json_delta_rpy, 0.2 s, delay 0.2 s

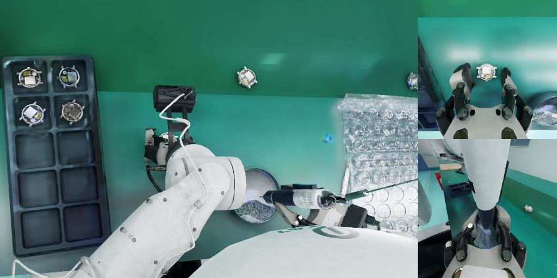R 184 -166 121, 53 85 -6, 85 -52 4, 29. L 300 11 12, 42 1 -91, 1 -100 0, 61. Camera 144 205 865, 18 -30 -94, -6 -95 30

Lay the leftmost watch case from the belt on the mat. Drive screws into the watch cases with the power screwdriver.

{"right": {"grip": 0.00}, "left": {"grip": 0.52}}
